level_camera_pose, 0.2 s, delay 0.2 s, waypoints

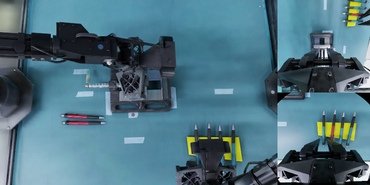R 147 751 -48, -1 94 33, 100 0 3, 28. L -7 645 184, 34 94 0, 2 -1 -100, 27. Camera 782, -4 98 22, 100 4 0
R537688238499594533600500503028 L498661296534594500502499400027

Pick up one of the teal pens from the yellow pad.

R537689239501594533600499502000 L498661296534594500501499400027
